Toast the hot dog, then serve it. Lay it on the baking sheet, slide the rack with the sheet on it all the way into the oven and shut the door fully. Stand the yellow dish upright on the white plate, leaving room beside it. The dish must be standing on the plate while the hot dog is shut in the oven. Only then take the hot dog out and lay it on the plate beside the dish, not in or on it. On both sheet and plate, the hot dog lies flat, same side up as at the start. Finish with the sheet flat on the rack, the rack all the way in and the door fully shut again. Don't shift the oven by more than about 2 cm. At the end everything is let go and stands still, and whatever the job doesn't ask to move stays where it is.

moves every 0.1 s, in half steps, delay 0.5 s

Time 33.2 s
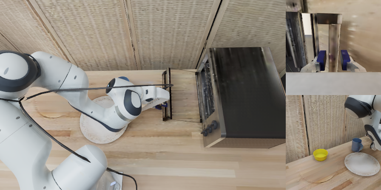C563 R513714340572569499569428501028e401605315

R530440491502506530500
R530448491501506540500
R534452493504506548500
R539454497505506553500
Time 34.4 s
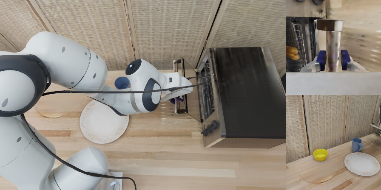C563 R530692337553585495585447500028e432573295

R540466516505502535500
R537470518504500534500
R539474517503500529500
R533482519502500520500
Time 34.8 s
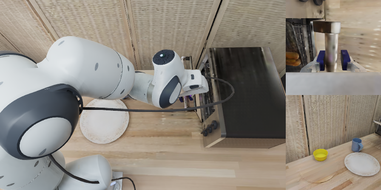C563 R539687337530595497595470498028e448567283

R530488518500502514500
R525492519499502513500
R516496520501502512500
R518494519500502510500
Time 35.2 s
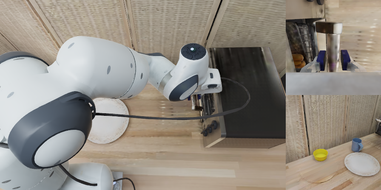C563 R544683336514599500599486498028e453567282

R518494519501500509500
R515494519501500509500
R518494519502500510500
R518492519502502510500
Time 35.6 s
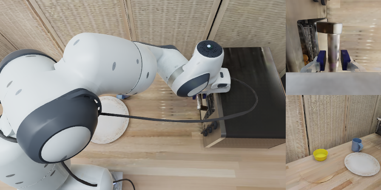C563 R548682336509600499600491498028e455569284

R518492519502502510500
R513494518503502508500
R506496520502500506500
R499496520502500506500
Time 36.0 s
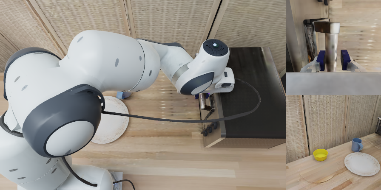C563 R551682336507600499600492498028e457570286

R498496521503500508500
R496496519503500508500
R496496519503500508500
R498496518
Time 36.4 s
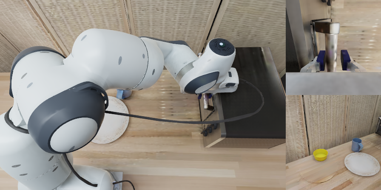C563 R553681336506600499600494497028e458571287

R499498513
R502498506
hold
hold
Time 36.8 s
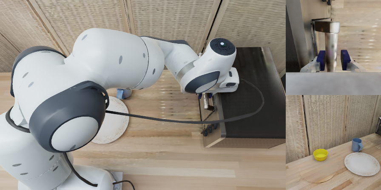C563 R553681337505600499600495498028e458571288

hold
hold
hold
R499478498
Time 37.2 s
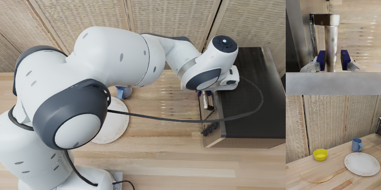C563 R553681339503600500600497498029e458571288

R499456498
R496432498
R492414496
R461418493
R428430494
R418450494
R400476496503506501500
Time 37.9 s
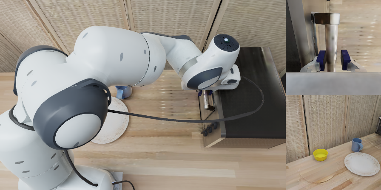C563 R554678340503600500600497498029e458571287

R390494496503506501500
R384506498501506502500
R410504497
R410508504506504501500
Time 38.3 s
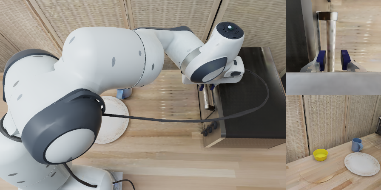C563 R550668341503600499600497499029e456568281

R410512511507506500500
R399518516506508498500
R414516516506506498500
R409516517506506498500
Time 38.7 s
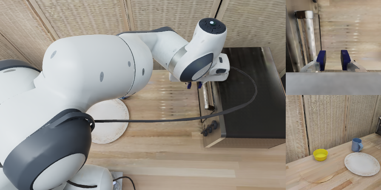C563 R537668342501600497600499497029e454565273

R408516518506506498500
R400518518506508498500
R415514515506506498500
R413514514506506498505
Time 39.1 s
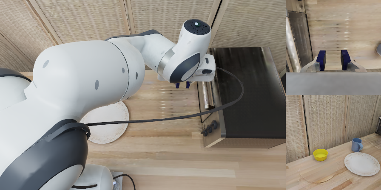C563 R526671344499600498600501494029e453563269

R410516514507506500505
R400518518507508500500
R414514513509506499500
R411514516509508499500
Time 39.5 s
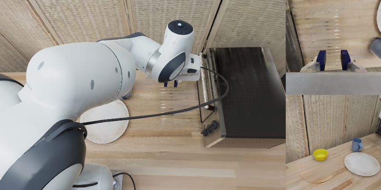C563 R515674348497600497600503491029e451563267

R407514516508508502500
R396516519508510502500
R413512514509508503500
R409514517509508503500
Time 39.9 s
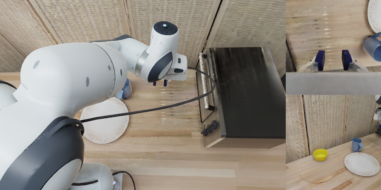C563 R504678351496600497599504489033e450563267

R407516516511510505500
R397518520509510506500
R413516514508510504500
R411518516507510503500
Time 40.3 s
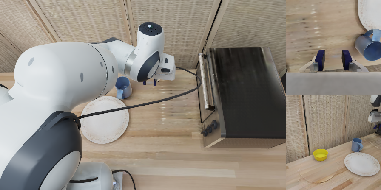C563 R494681354496600498599504487033e449563267

R410520518507510503500
R403526521507510503500
R419522517506510501500
R419528517506510501500
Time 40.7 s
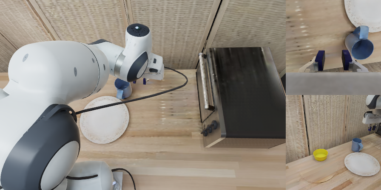C563 R482683358493600499599507485033e447563268

R418530518506510501500
R408534522504510502500
R425530518503510501500
R423532519503510498500
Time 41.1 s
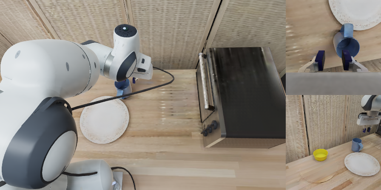C563 R470685361490600501598509482033e445563269

R420532521504512499500
R411532526504512499500
R426526520504510499500
R426528522504510499505
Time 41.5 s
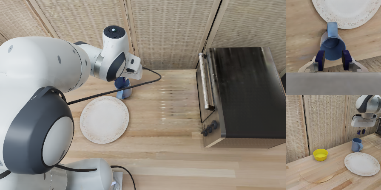C563 R459689364488599502597512480033e443563272

R423526526503510501505
R417528531503510501500
R432524528503510498500
R427526529503510498500
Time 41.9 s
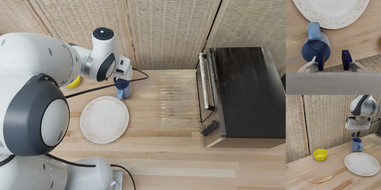C563 R447692367487599503596514477033e439564276

R423528529504512499500
R415530532504512499500
R432526528504510499500
R429526527504510499500
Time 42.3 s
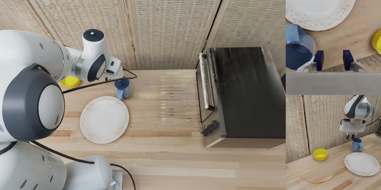C563 R436695370484599503595516474037e436565280

R426528530504510499500
R415528532504512499500
R431524526503510498500
R427526529504510499500
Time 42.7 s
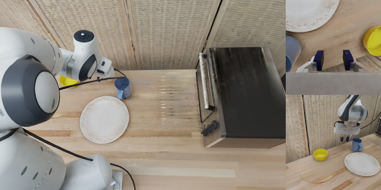C563 R425699373483598504594518472037e432567285

R432526528504510499500
R433526530504512499500
R438524526504510499500
R453518520505510497500
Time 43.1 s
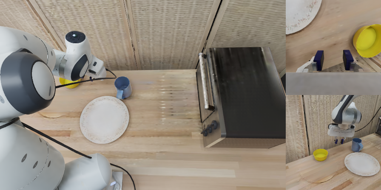C563 R414702377481598504593519469037e428570289

R465522517505508497500
R476522514505508497500
R481524511505508497500
R484522509505506497500
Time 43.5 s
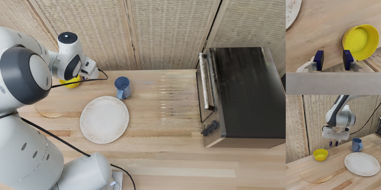C563 R405705380480598504592521467037e424573293

R484520509505506497500
R484518509505506497500
R485518510506506498500
R487516509506506498500
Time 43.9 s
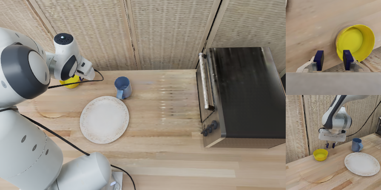C563 R401709382479598505592521466037e421575296

R490512507505504497500
R495508506505504497500
R497502507505504497500
R499500506505504497500
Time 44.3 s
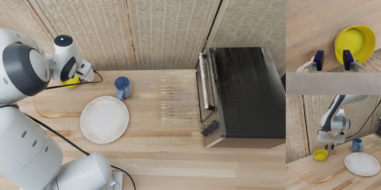C563 R399711382479598505591521465037e420577298

R498500504505504497500
R498500504505504497500
R498500501505504497500
hold
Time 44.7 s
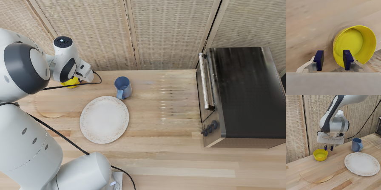C563 R398713382479598505591521465037e419578300

R497500495
R500500493
R503500493
R505500494
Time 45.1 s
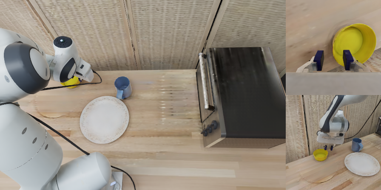C563 R398713384480598507591521464037e419578300

R507498495
R505496497
R504496499
R503496501
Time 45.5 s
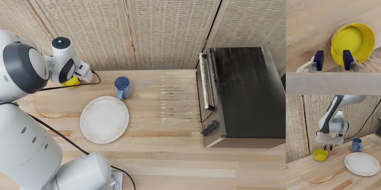C563 R397713383481598508591521463037e418578300

R503496501
R502496499
R502496499
R502496499
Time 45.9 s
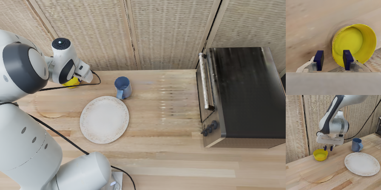C563 R398714383481598508591520463037e418578300

R500496500
R497512499
R494526502
R494530502
R491540504500498500495
R489544505501498502495
R490544507501500502495
R490542510
R491540511
R490538514
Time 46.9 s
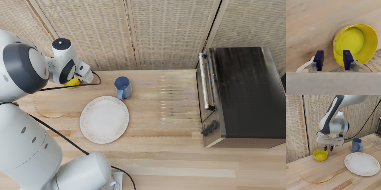C563 R398715383482598508591520463035e418579300

R490536517
R491532518
R491526518499500506495
R491522518500500507495
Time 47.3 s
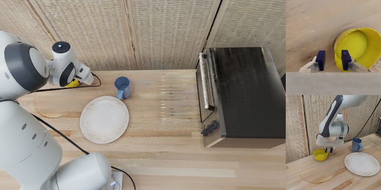C563 R397719382483598508591518464031e417581302

R491520518500500507490
R493518517500500507490
R493518517499498506490
R496518515501498504491
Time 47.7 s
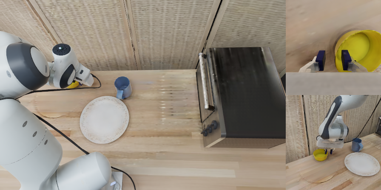C563 R397721381484598507591518463029e416582303

R495514511499498503493
R496508505499500503495
R497502502500500500495
R499496498
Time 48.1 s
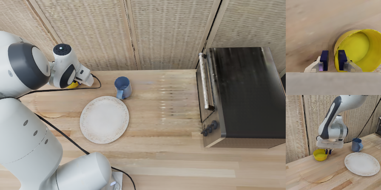C563 R396721382482598508591520463015e416583304

R499496496
R499496496
R499496496
R499496496500500500505
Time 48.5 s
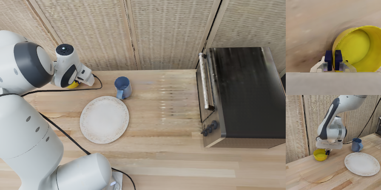C563 R396724384481598508591521464004e416585307

R499496496
R499496496
R499496496
R499496496
R499496496
R499496496
R499496496
R499496496
R501496494
R502496496
R502496496
R503498498
R502498499
hold
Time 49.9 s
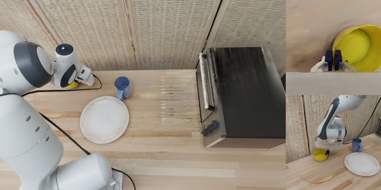C563 R395724384481598508591521464004e416585307

hold
hold
hold
hold
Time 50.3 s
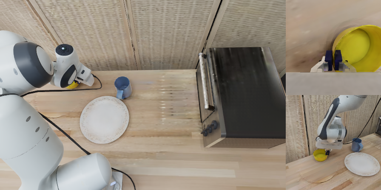C563 R396724384481598507591521464004e416584306

hold
R503474501
R504450499
R525440480
R545438459
R551450447
R562468435496498498500
R569482430496494498500
R576492430496494498500
